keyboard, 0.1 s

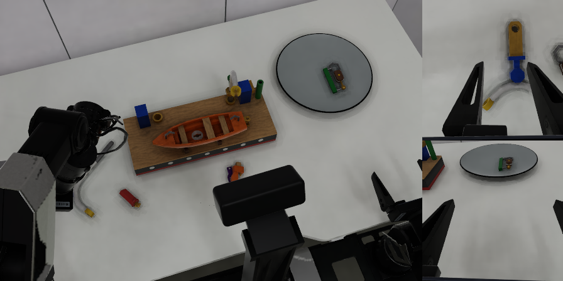R 360 805 337, -29 7 96, 96 5 28, 96. L -309 808 296, -54 84 -3, -15 -6 99, 45. Camera 902, 0 89 45, 100 0 0

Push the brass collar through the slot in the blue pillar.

L> d3 f2 w2 q1 j1 x2
